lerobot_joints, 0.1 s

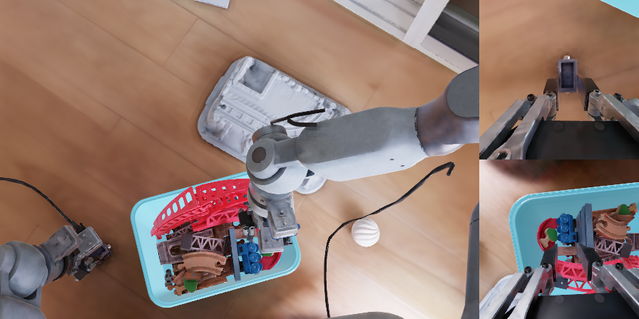R joints 16 71 -95 94 -11 17 -47, 269 -4 156, -26 13 -96, -4 99 14, 29. L joints 78 -53 -27 -85 23 20 58, 297 339 41, 15 -27 -95, -85 -52 1, 23. Camera 117 53 1445, 24 -3 -97, -14 -99 0
{"right_j1.pos": 15.6, "right_j2.pos": 71.4, "right_j3.pos": -95.4, "right_j4.pos": 93.7, "right_j5.pos": -11.4, "right_j6.pos": 16.7, "right_j7.pos": -46.7, "right_grip.pos": 29, "left_j1.pos": 78.4, "left_j2.pos": -52.7, "left_j3.pos": -26.7, "left_j4.pos": -85.2, "left_j5.pos": 22.7, "left_j6.pos": 20.4, "left_j7.pos": 57.5, "left_grip.pos": 23}

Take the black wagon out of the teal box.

{"right_j1.pos": 15.1, "right_j2.pos": 72.4, "right_j3.pos": -95.4, "right_j4.pos": 92.9, "right_j5.pos": -12.0, "right_j6.pos": 17.1, "right_j7.pos": -46.9, "right_grip.pos": 29, "left_j1.pos": 78.4, "left_j2.pos": -52.7, "left_j3.pos": -26.7, "left_j4.pos": -85.2, "left_j5.pos": 22.8, "left_j6.pos": 20.4, "left_j7.pos": 57.5, "left_grip.pos": 12}
